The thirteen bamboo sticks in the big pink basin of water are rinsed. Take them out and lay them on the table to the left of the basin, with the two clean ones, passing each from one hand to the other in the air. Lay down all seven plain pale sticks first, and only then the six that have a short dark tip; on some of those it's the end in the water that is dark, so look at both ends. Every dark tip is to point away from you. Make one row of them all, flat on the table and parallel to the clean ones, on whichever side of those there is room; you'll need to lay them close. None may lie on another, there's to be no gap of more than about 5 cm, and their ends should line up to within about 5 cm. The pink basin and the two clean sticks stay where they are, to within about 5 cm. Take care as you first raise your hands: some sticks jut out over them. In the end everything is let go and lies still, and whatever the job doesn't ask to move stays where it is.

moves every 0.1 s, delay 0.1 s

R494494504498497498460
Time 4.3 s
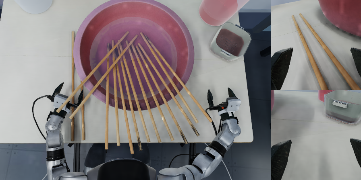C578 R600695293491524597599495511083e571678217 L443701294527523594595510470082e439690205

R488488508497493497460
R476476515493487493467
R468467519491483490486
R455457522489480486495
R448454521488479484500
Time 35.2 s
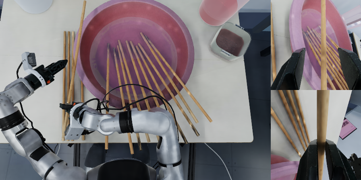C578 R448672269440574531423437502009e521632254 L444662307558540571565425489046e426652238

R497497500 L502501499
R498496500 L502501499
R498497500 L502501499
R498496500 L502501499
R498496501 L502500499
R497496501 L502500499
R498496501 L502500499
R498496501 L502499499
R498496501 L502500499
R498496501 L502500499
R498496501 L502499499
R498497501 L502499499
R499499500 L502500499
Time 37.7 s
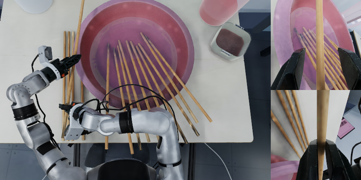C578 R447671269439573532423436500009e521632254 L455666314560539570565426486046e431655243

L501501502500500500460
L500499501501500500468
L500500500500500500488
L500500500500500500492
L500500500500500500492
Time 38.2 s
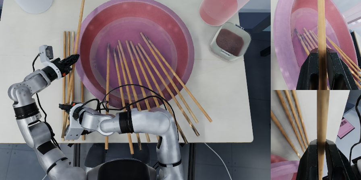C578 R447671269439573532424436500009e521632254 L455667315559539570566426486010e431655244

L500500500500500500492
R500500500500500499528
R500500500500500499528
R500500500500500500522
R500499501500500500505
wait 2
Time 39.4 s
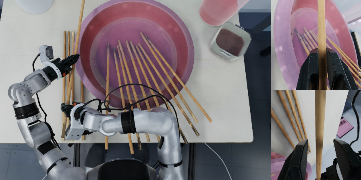C578 R450668269439572532423436500036e524630254 L455667315559540570566426486010e431655244

R543472494496495492500 L490509503497495512492
R550487502493493488500 L486511504497494515492
R554506513493491485500 L483513504496493516492
R554517519493490485500 L480515503496493517492
R557522520494490485500 L479516503496493516492
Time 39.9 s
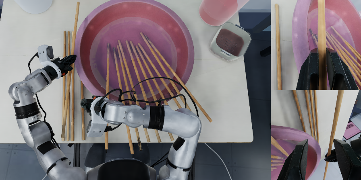C578 R469660271447582524416446498036e539626252 L450671316546552572578438495010e431654244

R561522519494490484500 L478516502497494515492
R566519516493491486500 L478517502497494515492
R567517512492492488500e522517498 L477519501497494515492
R563514508492494491484e521515496 L477523500496494515492
R556511504492493494484 L477526499496495515492
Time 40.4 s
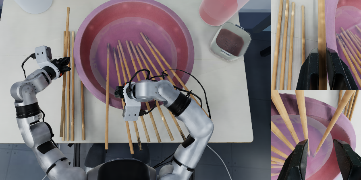C578 R497669280464593510407464493033e550632252 L441679316528564571590456505010e431654243

R542506502494495497490 L478527498498496516492
R531506500495496499500 L479528497498498517492
R516503498497498500500 L481529496500499517492
R507502498e500491497 L480529496500499517492
R501501497e498489497 L479531494501500517492
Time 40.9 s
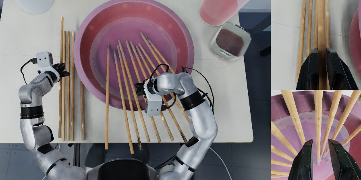C578 R512671282468595503406468490021e554635251 L433692314510572569597477510010e430658241

R501501498 L478530493502501518492
R500502497 L480527492502501516492
R499500498 L483521493503501514492
R498499498 L489509497503501509492
R498499498 L493501500502500505492
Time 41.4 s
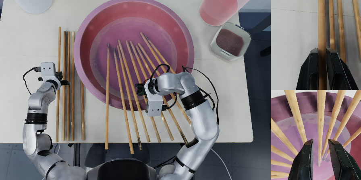C578 R513672282468595502406469490021e554633250 L427704310497573569600496508010e428664236

R499499498 L496497502e502504500
R499499498 L496499500e502504500
R499499498 L496498501
R499499498 L495499500
R499499498 L496499500
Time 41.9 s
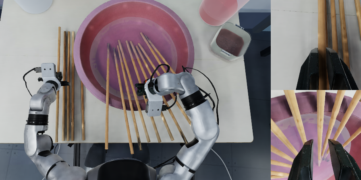C578 R513672282468595502406468490021e554633250 L426705310495571570600499508010e428666235

R498499498 L496499500
R499499499 L496499500
L496499500
L496499500
L496499500
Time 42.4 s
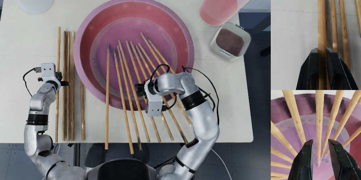C578 R513672281467595501406468490021e554633250 L426705310495571570600499508010e428666235

L497499500
hold
hold
hold
R497506499 L498505499
R495512499501499499500 L497509499
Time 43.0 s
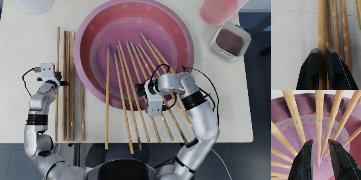C578 R513672281467594501406467490021e554633250 L425704310495571570600500508010e428666235

R492522499 L497515500500501501492
R491528499501498499500 L499519500
R489528500 L499521499
R490526500 L499520499
R492518501 L499515500
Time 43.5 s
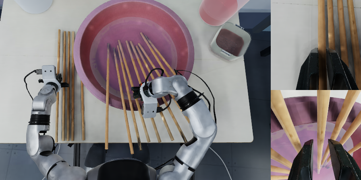C578 R510680281468595501406468489021e554636251 L424710310494571570600500508010e429668235

R495513500 L500510500
R496506500501499500480 L500506499500500500514
R497504499500499500480 L501504499500500500511
R498502499500499500492 L502503499500500500508
R498502499500499500492 L502503499
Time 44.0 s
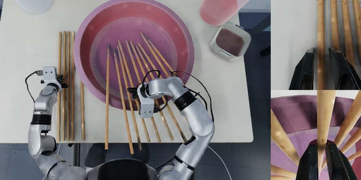C578 R508685281468595502406468489010e554639252 L423713310494571570600501508020e429669235

R498502499500499500492 L502503499
R498502499 L503503499
R499493496 L503495499
R499484494 L503487499
R499464488500501503492 L502472499499501499527
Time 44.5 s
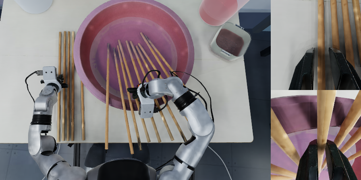C578 R508684281468595502406469488010e553638252 L423713310493571570600501508020e429668235

R500451483501502505492 L502458501500502498527
R483445490502507506492 L505445500501502491515
R465447498503510506492 L507439498501501484500
R446459511505514506492 L512439497502500475500
R437469518507517507492 L516443496502500469500
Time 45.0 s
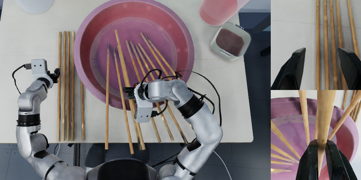C578 R501662278463592510407464493010e552628248 L423691311501569572599491508046e426660236

R430484522511517507492 L519447493502501466500
R428493522514516506492 L521446490504503466500
R430508519517514505492 L526452488505507467500
R433518518518513504492e445511504 L529456488506510468500
R440522514519511505492e449517502 L531468491506511472500
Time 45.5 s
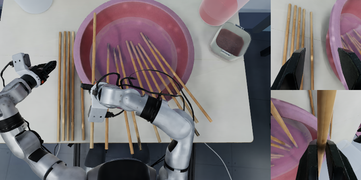C578 R468660282460586531409458502010e530624251 L431668308533557576585447503046e425652236

R444518511519509507492 L530477493505512475500
R459508512517508508492 L526486495504510482500
R471505511514507506492 L521493496502508487500
R488499513509506505492 L514495498502505492500
R496498510505504502492 L508498498501503496500
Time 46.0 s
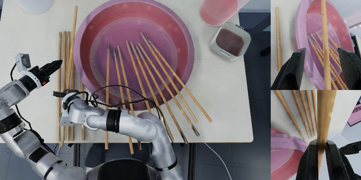C578 R447668282458575551413451500010e512630250 L441661306555539573566425490046e425652237

R502496510503503501492 L505499499500502498500
R502497508502502501492 L505500499
R502498505 L504500499
R502498505 L504501499
R502498505 L504501499
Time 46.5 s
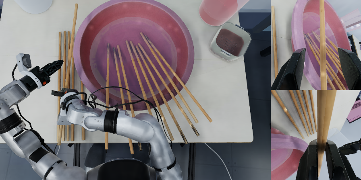C578 R446668283458573553414450501010e510630249 L442660306557538573564424489046e425652237

R502498505 L503500499
R502498505 L503500499
R502498505 L503501499
R502498505 L503500500
R502498505 L503500500
R501499504 L503501500
R502499504 L503501499
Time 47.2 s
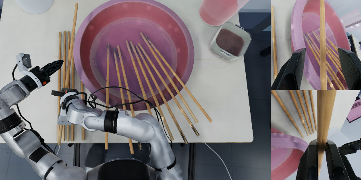C578 R446668283458573554414450501010e510630249 L442660306557538573564424489046e425652237

R502499504 L503501499
R501499504 L503501499
R501499504 L504500499
R502499504 L504500499
R501499504 L503500499
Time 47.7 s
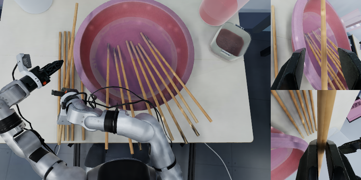C578 R446668284458573554414449501010e510630249 L442660306557538573564424489046e425652237

R501499504 L503500499
R501499504 L503501499
R501499503 L503502500
R501499503 L503501500
R501499503 L503501500
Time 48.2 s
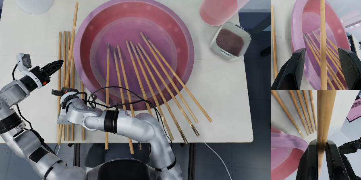C578 R446668284458573554414449501010e510630249 L442660306557538573564424489046e425652237

R501499503 L503501499
R501499502 L503501499
R501500502 L503501499
R501500502 L503500499
R501500502 L504500500
R501500502 L509502502
R501500502 L514504504501502500500
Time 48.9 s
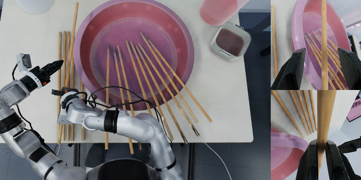C578 R446667284458572554414449501010e510630249 L442661306557538573565424490046e425652237

R501499502 L520505509501503499500
L521506513
L519508515
L516509516
L511507512
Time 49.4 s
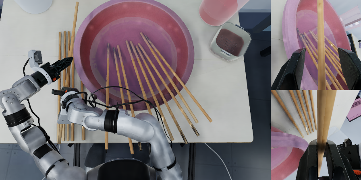C578 R446668284458572555414449500010e510631249 L449663310559537572564424487046e428655240

L509505508
L505502504501501501460
L504500502501501500460
L503500501500501500468
L502500501500501500489
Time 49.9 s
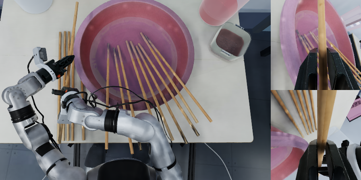C578 R446667284458572555414449500010e511630249 L451665313559537572564424487011e430655242

L502501501500500500491
L502501500500500500492
L502501500500500500492
R500500500500500500528 L502501500
R500500500500500500528 L502501500
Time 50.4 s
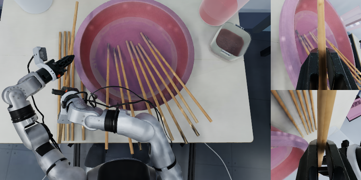C578 R446667284458572555414449500012e511630249 L451665314559537572564424487010e430655242

R500500500500500500521 L502501500
R500500499500500500505 L503500500
L503500500
L502500500
L502500500
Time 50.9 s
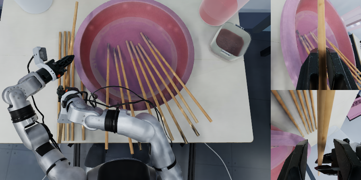C578 R447667285458572555414449501036e511630249 L451665314558538572564425487010e430655242

R503495494 L502500500
R506490491 L502500500
R518475481500497497500 L499504501499499503492
R527464471498494494500 L496507502498498507492
R541479480496489488500 L491515504497496512492
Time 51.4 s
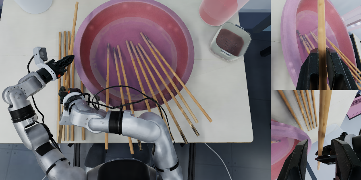C578 R452661283459572556413451500036e516627249 L451666314557539572566425488010e430655242

R547503492493484483500 L488518505497494516492
R553522504491482480500 L483522506497493518492
R555528509491482480500 L480525506496493519492
R560527508491483481500 L476531506495493520492
R564523507490484482500 L474533506495492521492
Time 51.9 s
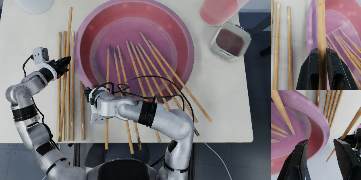C578 R471661283466584543406469487036e531622251 L445673315543553573580440497010e430655242

R571519500486487484500e532515502 L474533505497493521492
R574518494482490485500e529515501 L474535503497494521492
R572512489480494488490 L473536500497497522492
R564508486481496491490 L473536499498498522492
R550507487484498494494 L470539496499499523492
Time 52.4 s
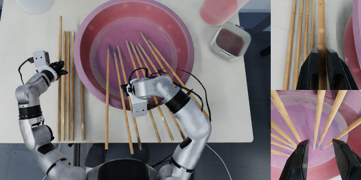C578 R503669285484596521403489478033e546628252 L433688316517567572594467509010e430658242

R536506489488499497500 L468539495499500524492
R516504492492499499500 L474531495500501520492
R505502495496499500500e497492497 L478524496501502517492
R498501496497499501500e495491498 L487513498501502510492
R498502497 L494504500501501505492
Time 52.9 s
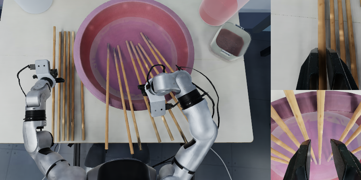C578 R519670283491599507402492481027e550628250 L421704313495571570600498509010e429663238

R498504497
R495501498
R495501497
R495501498
R496501497
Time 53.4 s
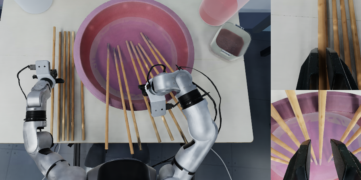C578 R520670283491599506402492481027e549627250 L420705313495571570600500508010e429664238

R496501497
R496501497
R496501498
R496501498
R496500498
R497500498
R497501498
R497500499
R497500499
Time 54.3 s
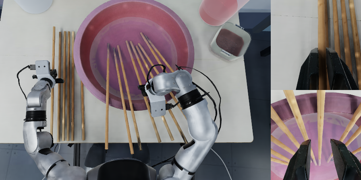C578 R519670282490599506402492481027e549627250 L420705313494571571600500508010e429664238

R497500499
R497501499
R497501499
R498501499
hold
R498500499
hold
R498500499
hold
R498507498 L499505500
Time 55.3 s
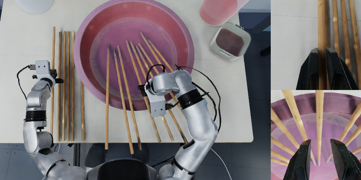C578 R519670282490599505402491480027e549627250 L420705313494571571600500508010e429664238

R498513498500498500500 L497509499500501501492
R498523498 L496515498
R497527500 L497520498
R497528501 L499521499
R497525502 L499520499
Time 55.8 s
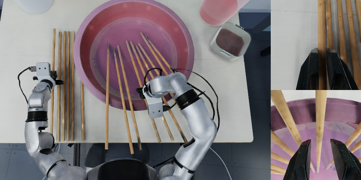C578 R518679281490599504403491479027e551630251 L419709313494570571600501508010e429665238

R497517502 L499515499
R498511502 L499511499
R498505501501499501473 L500506499499500500514
R498502500501499501473 L501504499499501500511
R498500500501499500486 L501502499499501500508
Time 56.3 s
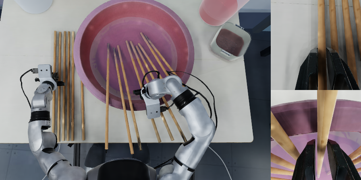C578 R518685282490599505403491479013e551634252 L418714313493570571600501508015e431667238

R499500500501499500492 L502503499
R499500500500499500492 L502503499
R499500500500499500492 L502503499
R500491498501500502492 L502497499
R500483495501500503492 L503491499
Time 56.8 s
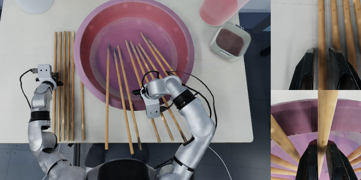C578 R517685282490599505403491479010e552633251 L418714312493570571600502508020e431667238

R500466488501502507492 L503477499499501499527
R499456483501502509492 L502465501500501498527
R482449489502508512492 L504451500501501493516
R463450497502512513492 L507445498502502489500
R445460509503517514492 L513447496504503480500
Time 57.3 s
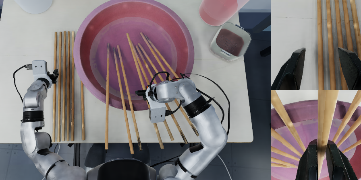C578 R515668279479597511403481484010e554626246 L418700312496570571600499507046e428662237

R436470515504518515492 L519452495505503474500
R430479521506518515492 L522455493505503470500
R427481522507517515492 L522453492506503469500
R426491519510514513492 L522452491506504468500
R427498517513512512492 L524452490505504468500
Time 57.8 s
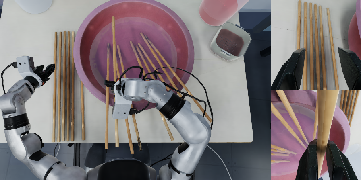C578 R489659283468592521406467501010e542620249 L423682310519563575595468503046e424655235

R430508514516509510492 L525455489504505469500
R431515513518507509492e452516504 L528459488504506470500
R439515511519506509492e456520502 L527468489503507474500
R445512510519506510492 L527475490502508477500
R459504509516504510492 L522486492500508483500
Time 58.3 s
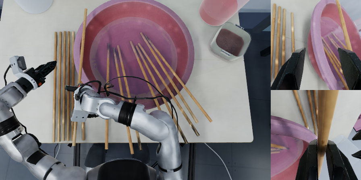C578 R455667284459581543411454501010e518625250 L434664307548542577571430494046e423652234

R470502508513503508492 L518491494500507487500
R487497511508503505492 L511496496500504492500
R495497508505502503492 L508495498501503495500e502506503
R501495508503502502492 L504497499
R501497505 L502499499
